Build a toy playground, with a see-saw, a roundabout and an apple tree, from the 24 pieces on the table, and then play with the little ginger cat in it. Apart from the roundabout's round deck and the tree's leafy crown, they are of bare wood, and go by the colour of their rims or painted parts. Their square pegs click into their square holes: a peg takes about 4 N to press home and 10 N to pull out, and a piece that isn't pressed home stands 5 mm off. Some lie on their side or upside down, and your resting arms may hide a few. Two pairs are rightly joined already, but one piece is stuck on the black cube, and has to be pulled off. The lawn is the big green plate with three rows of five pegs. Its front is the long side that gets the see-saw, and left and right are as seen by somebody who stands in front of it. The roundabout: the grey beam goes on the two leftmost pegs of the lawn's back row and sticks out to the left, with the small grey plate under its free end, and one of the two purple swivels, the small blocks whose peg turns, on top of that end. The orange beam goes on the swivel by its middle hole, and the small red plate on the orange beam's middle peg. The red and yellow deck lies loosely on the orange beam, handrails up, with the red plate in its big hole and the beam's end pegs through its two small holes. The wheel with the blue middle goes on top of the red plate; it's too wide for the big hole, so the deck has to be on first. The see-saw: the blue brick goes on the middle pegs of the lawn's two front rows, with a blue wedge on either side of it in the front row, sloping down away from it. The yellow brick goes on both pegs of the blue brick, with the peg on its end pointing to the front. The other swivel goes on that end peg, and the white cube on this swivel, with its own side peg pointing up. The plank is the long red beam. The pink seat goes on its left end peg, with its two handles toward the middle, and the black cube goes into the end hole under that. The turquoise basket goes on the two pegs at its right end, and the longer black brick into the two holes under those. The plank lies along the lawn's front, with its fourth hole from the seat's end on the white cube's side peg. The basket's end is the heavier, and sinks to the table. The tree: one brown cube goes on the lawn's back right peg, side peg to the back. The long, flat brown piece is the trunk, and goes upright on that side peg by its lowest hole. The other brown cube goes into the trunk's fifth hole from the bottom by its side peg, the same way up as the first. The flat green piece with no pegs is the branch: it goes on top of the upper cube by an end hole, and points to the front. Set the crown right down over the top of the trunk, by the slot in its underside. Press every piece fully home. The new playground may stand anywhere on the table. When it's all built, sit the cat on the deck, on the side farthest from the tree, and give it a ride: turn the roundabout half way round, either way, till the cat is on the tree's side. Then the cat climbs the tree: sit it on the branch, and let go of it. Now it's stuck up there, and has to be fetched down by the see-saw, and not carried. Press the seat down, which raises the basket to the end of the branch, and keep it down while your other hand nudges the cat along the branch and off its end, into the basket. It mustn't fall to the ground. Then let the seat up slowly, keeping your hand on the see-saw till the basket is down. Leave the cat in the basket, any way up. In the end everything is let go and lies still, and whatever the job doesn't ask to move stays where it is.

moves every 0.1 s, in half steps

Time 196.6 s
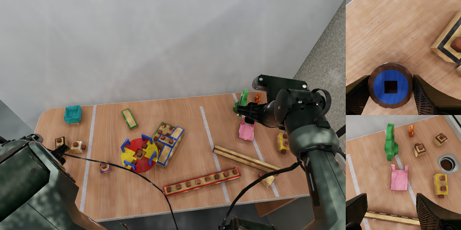C553 R562616334513585551597499476059 L402658308479597512551501586051

hold
L500486500
L500472500
L506444503500502500490
L511416507500506500490
L547398529502530504490
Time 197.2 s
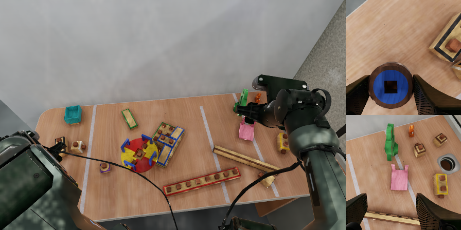C553 R562616334513585551597499476059 L402652308479597511553501585051

L581396549504552504490
L615402557503572506490
L627408554503578506490
L634414543503582506490
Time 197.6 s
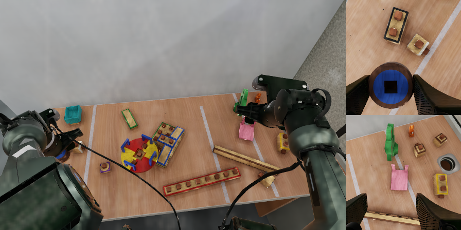C553 R562616334513585551597499476059 L417637317482596521581502559051

L640420529503584506490
L643426514506584505490
L645430500506584505490
L646440488504586504490
